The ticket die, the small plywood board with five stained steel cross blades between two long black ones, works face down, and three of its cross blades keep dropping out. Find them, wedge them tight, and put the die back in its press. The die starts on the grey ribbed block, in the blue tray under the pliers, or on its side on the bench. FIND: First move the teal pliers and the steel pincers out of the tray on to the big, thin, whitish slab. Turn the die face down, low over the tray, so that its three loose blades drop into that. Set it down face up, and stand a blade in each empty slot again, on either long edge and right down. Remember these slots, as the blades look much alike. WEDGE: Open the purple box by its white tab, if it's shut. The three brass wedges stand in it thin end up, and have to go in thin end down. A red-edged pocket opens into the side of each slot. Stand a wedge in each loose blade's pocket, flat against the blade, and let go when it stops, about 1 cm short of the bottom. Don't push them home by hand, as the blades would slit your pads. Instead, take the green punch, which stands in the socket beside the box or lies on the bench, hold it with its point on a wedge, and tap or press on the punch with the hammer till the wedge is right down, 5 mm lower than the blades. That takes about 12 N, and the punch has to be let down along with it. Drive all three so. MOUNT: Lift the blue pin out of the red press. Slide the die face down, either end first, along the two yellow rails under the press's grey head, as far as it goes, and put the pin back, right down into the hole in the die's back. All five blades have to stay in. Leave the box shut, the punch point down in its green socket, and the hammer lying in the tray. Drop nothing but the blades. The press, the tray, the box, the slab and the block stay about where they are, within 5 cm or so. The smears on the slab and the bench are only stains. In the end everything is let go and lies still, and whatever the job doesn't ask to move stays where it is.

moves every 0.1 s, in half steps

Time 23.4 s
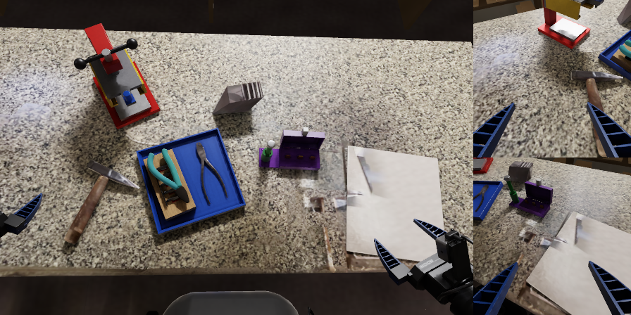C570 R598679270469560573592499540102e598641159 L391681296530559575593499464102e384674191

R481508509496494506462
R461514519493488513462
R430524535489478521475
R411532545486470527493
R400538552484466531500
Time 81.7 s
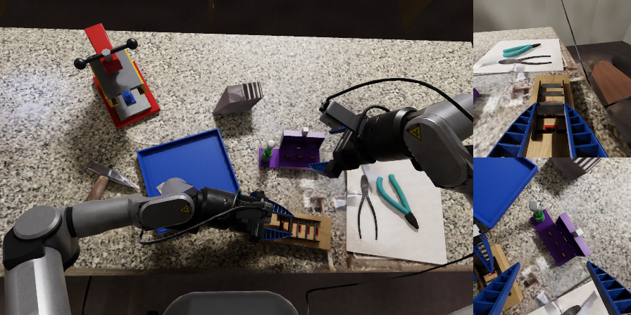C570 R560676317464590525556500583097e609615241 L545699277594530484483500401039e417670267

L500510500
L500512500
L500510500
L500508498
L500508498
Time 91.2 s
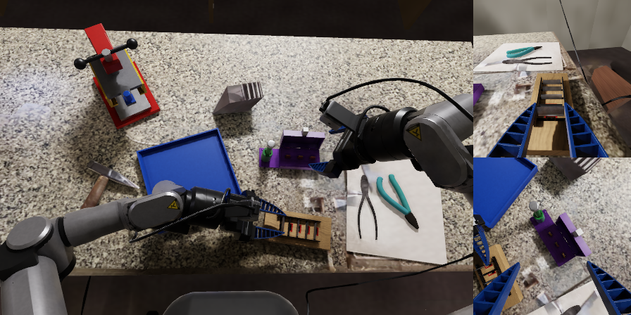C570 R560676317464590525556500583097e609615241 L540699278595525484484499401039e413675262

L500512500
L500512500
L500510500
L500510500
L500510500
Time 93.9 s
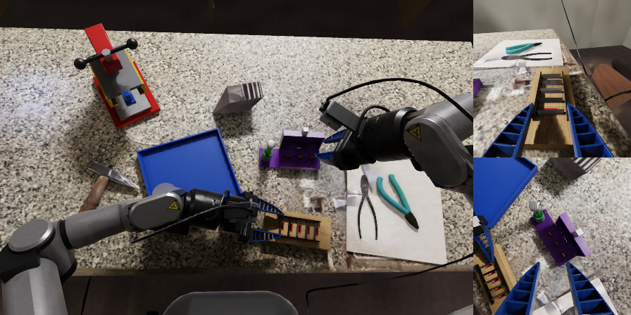C570 R560676317464590525556500583033e609615241 L539702278595526485484500401047e413676261

R500500500500500500486
hold
hold
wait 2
R490506499505498510500 L498494500
R480512495510496521500 L498490500
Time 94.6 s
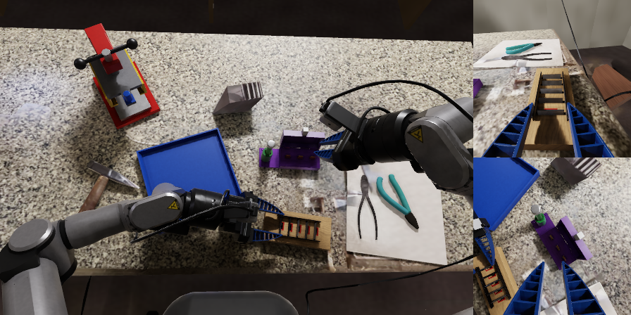C570 R558676318459587527555500583025e610616239 L539702278595526484484500401047e413676261

R469524490515492537500 L494484500
R461530489520490549500 L492482501
R461540487520492553500 L490478503
R459544485520492555500 L488474503
R461546483516494553500 L480474505502500504500
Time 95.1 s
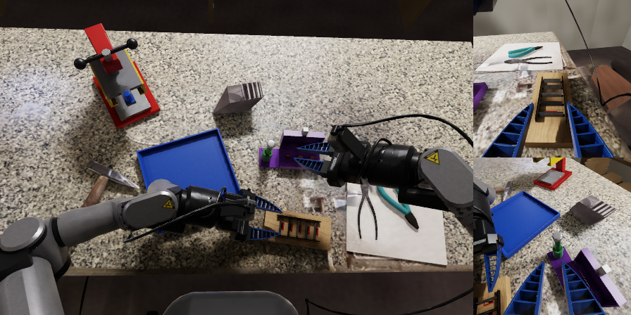C570 R546681315423553535544505590025e615622230 L537696278595526485484499401047e410673262

R477536490508498533500 L484486503
R473538492511498537500 L482486503502502504500
R456538499516510549500 L472484504502502506500
R451566494504524552500e507618487 L465478511503502508500
R472560498484538523500e510560467 L463480509503502508500
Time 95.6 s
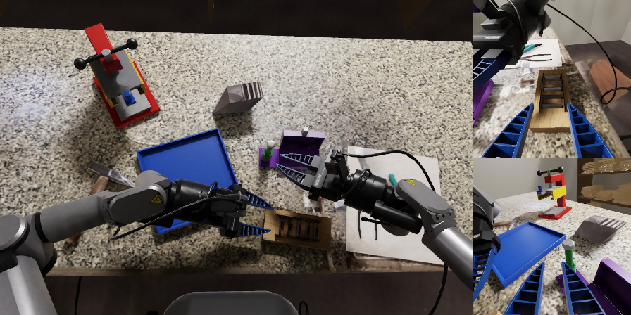C570 R537691315414520548551513585025e617637230 L530692280594531484483500402047e405666263

R495540508470550500500 L463480509503502508500
R507520510466548480500 L464482507503502508500
R510518503462542475500 L469482508503500508500
R513508509464540473500 L470484506503500508500
R513504513466540472500 L472484506502502506500e486486495
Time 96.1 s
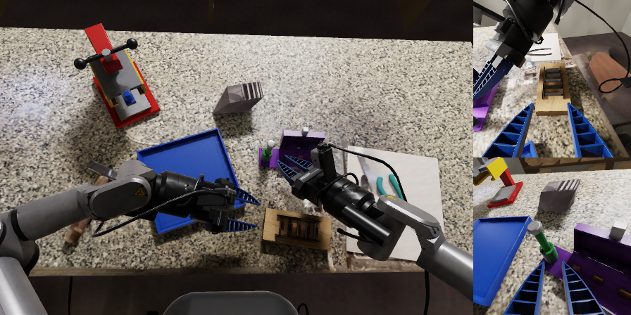C570 R541698319444549567582523552025e617630226 L523689281591538483482500402047e400660262

R509500513466540472500 L476486506502502506500e490492495
R507498516466540472500 L478490506
R503496516468538474500 L480492505500500504500
R501496518468536474500 L484494503500500504500
R499496518474528480500 L488492503
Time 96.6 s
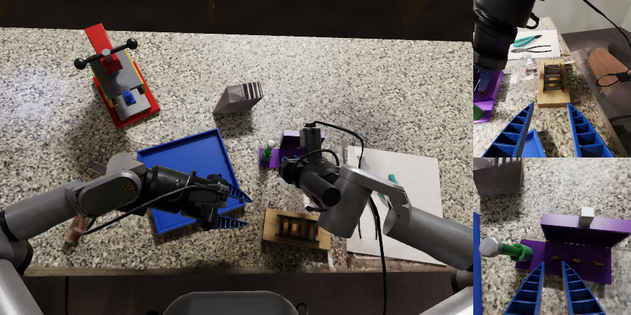C570 R547701322489581557599509508025e609633245 L517686282589541483481500402047e398657261

R497494518483522485500 L490494503500500504500
R503500512485518489500 L492496501
R501500508487514491500 L494496500
R500498506494508494500 L496500500
R496498504
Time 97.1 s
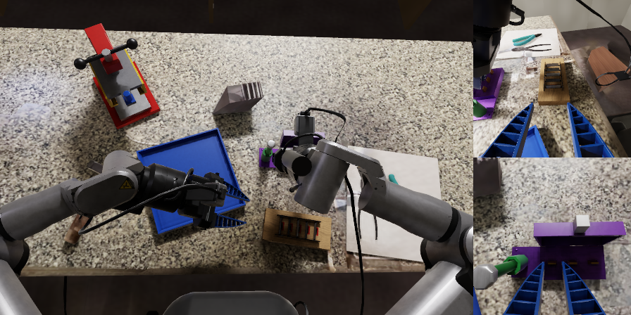C570 R547701324502587549600500495025e601635256 L516685283589543483481500402047e397656261

hold
hold
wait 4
R498512500
R498526502498502500500
R498528502
